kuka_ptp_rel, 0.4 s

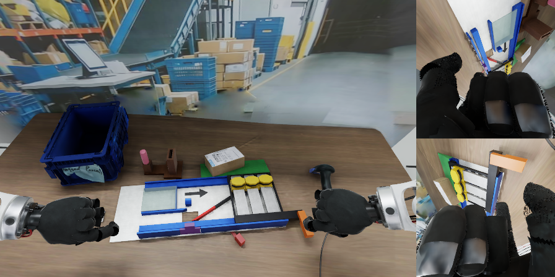R joints -57 -2 24 -107 -88 -27 -37, 319 -289 139, -1 0 -100, -45 -90 0, 28, tips -15 -121 191, -11 -166 191, -19 -128 102, 4 -122 105, 16 -120 95. L joints 69 -6 -33 -102 90 -26 51, 316 237 151, 8 -24 -97, 30 -92 26, 35, tips -22 112 194, -22 161 198, -21 118 118, -1 113 120, 10 115 110. Camera 85 -14 684, 70 -1 -71, -2 -100 -1

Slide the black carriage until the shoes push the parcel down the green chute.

END
